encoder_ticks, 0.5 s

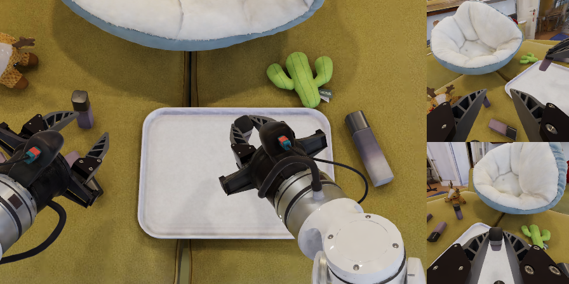R joints -104 -90 99 -116 -18 33 40, 498 -147 142, 82 35 -45, 41 -91 4, 26. L joints 101 -93 -91 -118 34 27 -48, 496 71 167, 77 -45 -45, -59 -77 -24, 44. Camera 117 -82 895, 44 -2 -90, -5 -100 0
869,1023,3176,727,1845,2427,2507,26,3201,984,1010,705,2436,2356,1497,44

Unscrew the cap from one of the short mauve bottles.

852,1025,3116,744,1856,2315,2526,11,3284,993,1056,660,2451,2298,1514,44
